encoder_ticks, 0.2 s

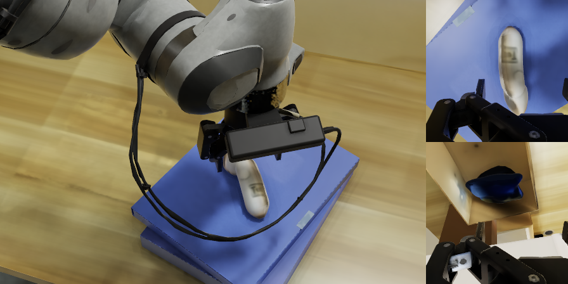R joints -4 -62 -8 -162 -3 126 -7, 347 -361 376, 45 2 -89, -1 100 1, 87. L joints -24 -6 5 -147 0 141 -65, 422 159 151, 0 0 -100, -73 68 0, 87. Camera -78 -110 954, 50 33 -80, 55 -83 0
2008,1340,1961,207,2017,3481,1966,87,1778,1982,2101,381,2050,3649,1306,87

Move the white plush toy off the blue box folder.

2008,1340,1961,207,2017,3481,1966,87,1780,2028,2101,380,2044,3696,1297,75
